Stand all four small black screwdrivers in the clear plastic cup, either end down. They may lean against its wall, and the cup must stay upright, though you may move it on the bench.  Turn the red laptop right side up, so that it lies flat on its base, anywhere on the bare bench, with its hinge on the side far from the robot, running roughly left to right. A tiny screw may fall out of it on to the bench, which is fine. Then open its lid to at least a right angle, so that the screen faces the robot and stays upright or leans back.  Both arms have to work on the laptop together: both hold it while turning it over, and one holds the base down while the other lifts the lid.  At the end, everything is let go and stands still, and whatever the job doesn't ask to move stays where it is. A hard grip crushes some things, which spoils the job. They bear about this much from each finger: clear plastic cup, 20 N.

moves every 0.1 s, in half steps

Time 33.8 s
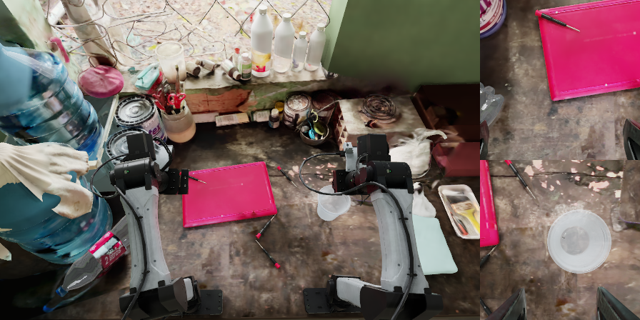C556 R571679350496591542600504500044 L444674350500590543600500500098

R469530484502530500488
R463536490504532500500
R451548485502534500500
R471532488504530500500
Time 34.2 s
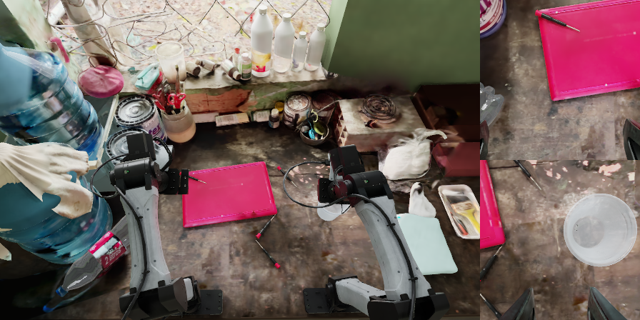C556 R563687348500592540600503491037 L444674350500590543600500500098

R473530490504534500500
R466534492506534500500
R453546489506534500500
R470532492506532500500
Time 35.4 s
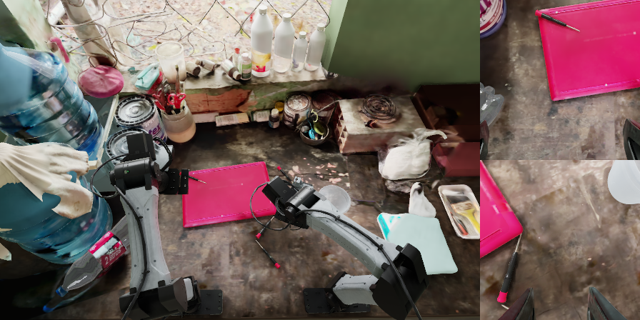C556 R539711341515593535592500461037 L444674350500590543600500500098

R464538498506530500500
R456540497508530500500
R444552493506530500500
R462536496506526500500
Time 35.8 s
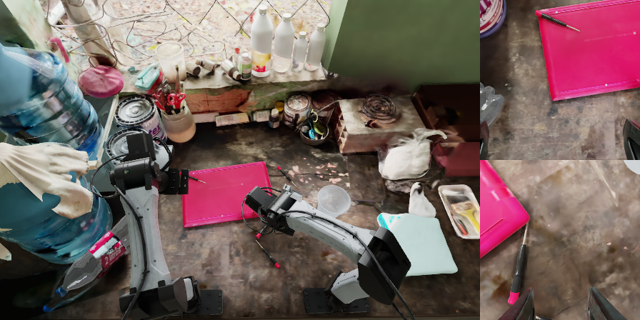C556 R532719339520593532587498451037 L444674350500590543600500500098

R462536498508528500500
R452538499508528502500
R442546499508528502500
R450528503510526505500
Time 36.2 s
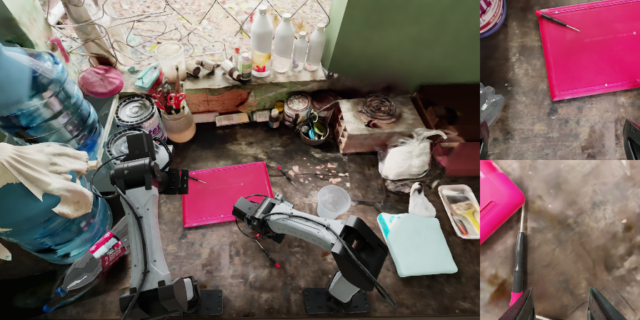C556 R526728336526592528581495442037 L444674350500590543600500500098

R451516507512524507500
R451512509512520507500
R453514509510518507500
R459512508508516504500
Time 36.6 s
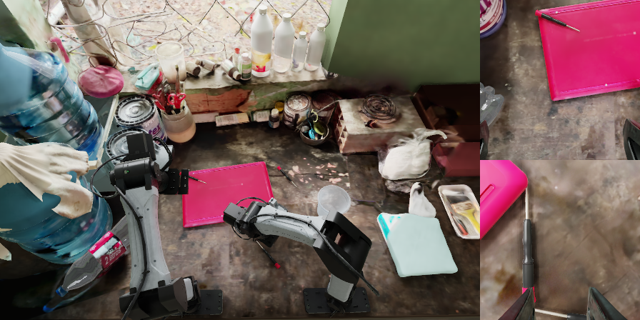C556 R521733335529592527576495435037 L444674350500590543600500500098

R463506510508514506500
R465504508508510506500
R467502508508508506500
R468502506508508506500
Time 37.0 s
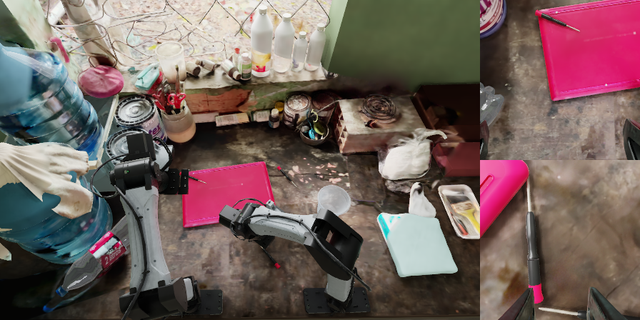C556 R519735335530592526573496432037 L444674350500590543600500500098

R467502508506508506500
R467504508506508506500
R471500508506506504500
R476498507506504504500
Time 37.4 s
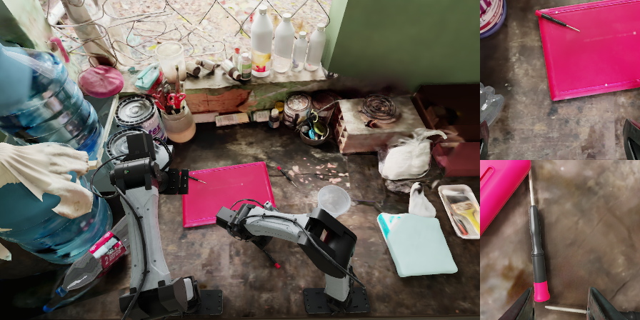C556 R517737335531592526571496430037 L444674350500590543600500500098

R478494507506502506500
R479492509506502506500
R482492507504502506500
R482492507504502506500
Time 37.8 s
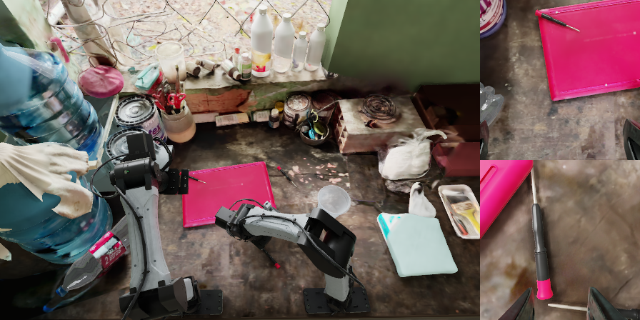C556 R516736335530592526571497430037 L444674350500590543600500500098

R484494505
R490496503
R494500502
hold
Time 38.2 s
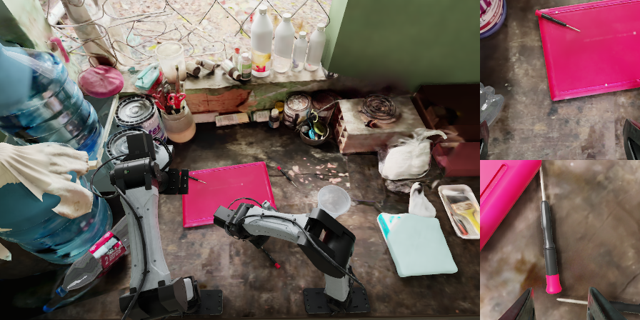C556 R514736336529592527571499429037 L444674350500590543600500500098

hold
hold
hold
R500520506500496500500
R499540512500494498500
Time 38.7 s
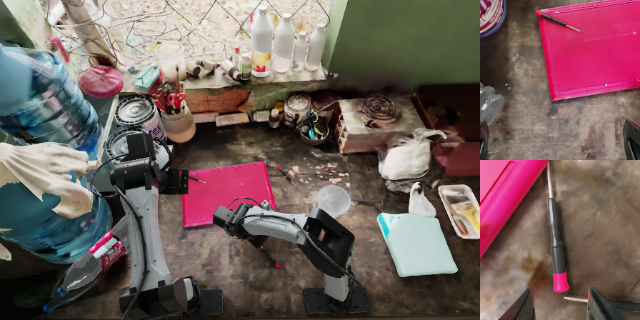C556 R512737337526592529570503429037 L444674350500590543600500500098

R508540506498494496500
R524542499497494490500
R530540498497496490500
R530536498497496490500
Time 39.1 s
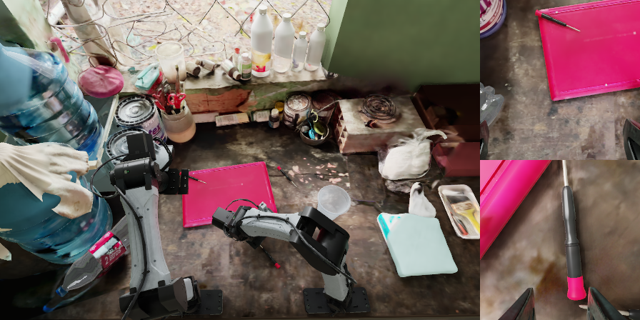C556 R511742338524592530572504430037 L444674350500590543600500500098

R530534496495496490500
R528530498497498490500
R528530498497498490500
R528532494497498490500
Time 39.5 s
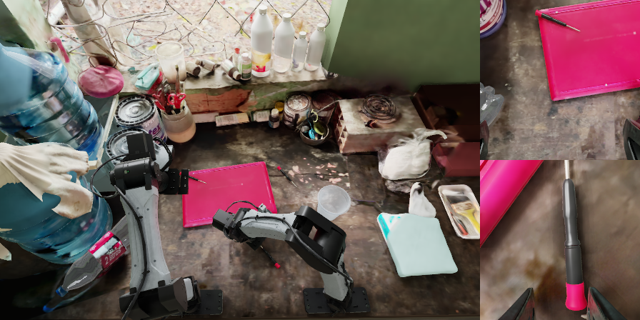C556 R511746338524592530572504431037 L444674350500590543600500500098

R527528492497498490500
R525524491497498490500
R523522491496498492500
R523524491496498492500
R525524491497500490500
R525524491497500490500
R524524493497500490500
R524524493496500492500
R524524493496500492500
R524524493497500490500
R524524493497500490500
R524524493496500492500
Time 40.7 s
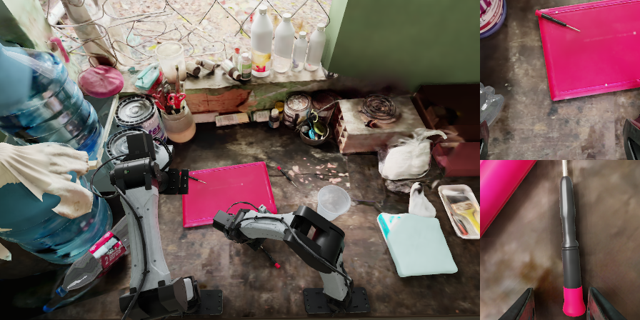C556 R511747338525592530572503431037 L444674350500590543600500500098

R524524493496500492463
R524524493497500490463
R522524493496500492486
R521522491496500492487
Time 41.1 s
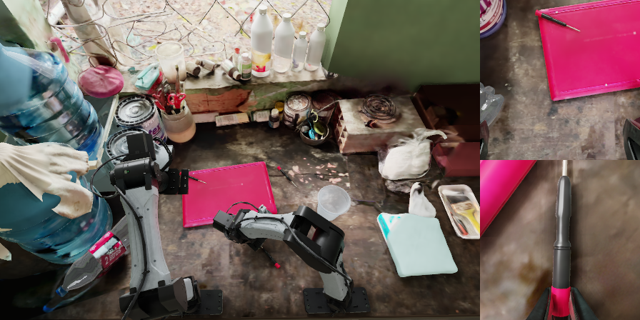C556 R511747338525592530572503431013 L444674350500590543600500500098

R523522491496500492487
R522522493496500492487
R522518493494500492490
R522514493494500492490
R517488489496500492490
R513460485496498492490
R515434487496500498490
R500410498501502510490
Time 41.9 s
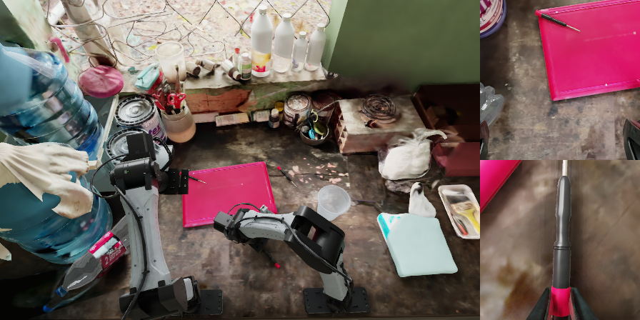C556 R515744335531591526572495431013 L444674350500590543600500500098

R510390507502508530490
R521382515503512544490
R541384514499514550490
R560398508495512546490
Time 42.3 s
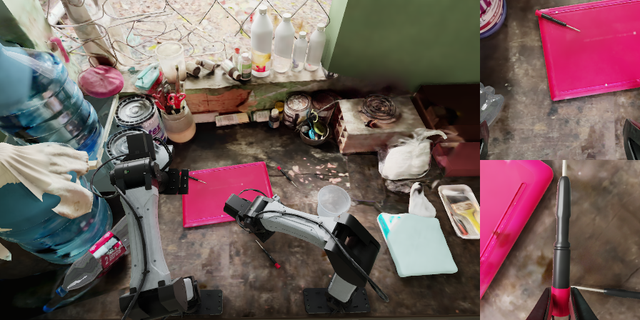C556 R516725339510595528565515425013 L444674350500590543600500500098

R562408500491508544490
R562412496489506545490
R562414496489504545490
R562420494489502547490
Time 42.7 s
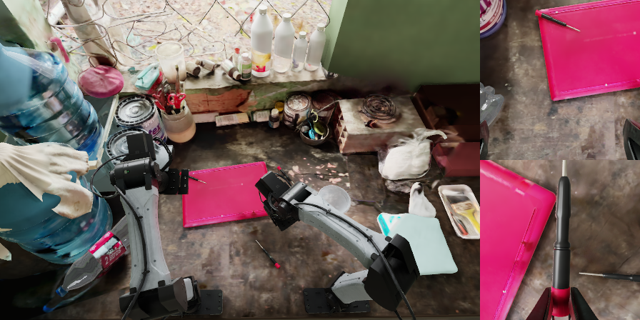C556 R527711342490596526551527419013 L444674350500590543600500500098

R564428496491502550490
R566428500495500552490
R564434500497498550490
R558438501499494548490
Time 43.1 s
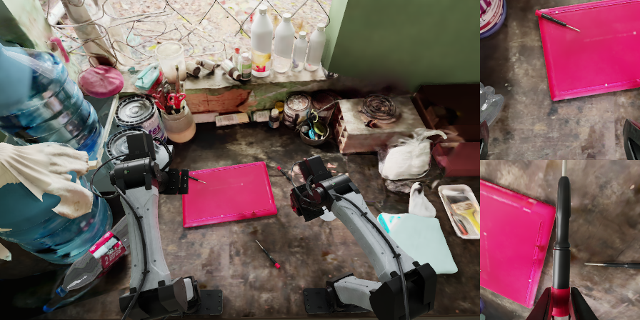C556 R542703344471593523535532412013 L444674350500590543600500500098

R536444500503490542490
R538444506509490543490
R546446509509494545490
R540452508510494539490
